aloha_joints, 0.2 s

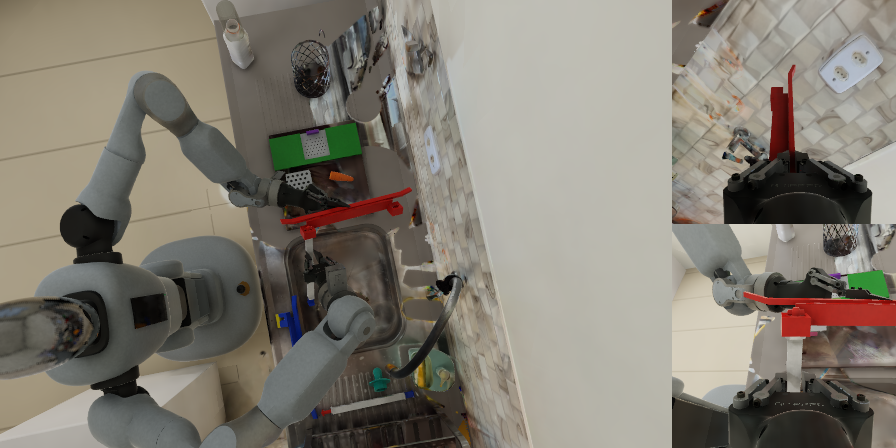R joints 58 76 -100 70 89 -27 -69, 491 64 255, -21 56 -80, 97 4 -23, 18. L joints 137 37 -57 -112 141 18 66, 609 164 250, 90 -39 21, 14 70 70, 7. Camera 537 16 1456, 3 9 -100, 98 -19 1
[2.392, 0.646, -0.988, -1.960, 2.469, 0.314, 1.146, 0.07, 1.012, 1.329, -1.745, 1.221, 1.560, -0.467, -1.197, 0.17]

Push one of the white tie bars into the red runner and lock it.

[2.353, 0.624, -0.974, -2.044, 2.388, 0.222, 1.139, 0.00, 1.089, 1.258, -1.727, 1.408, 1.619, -0.530, -0.957, 0.00]
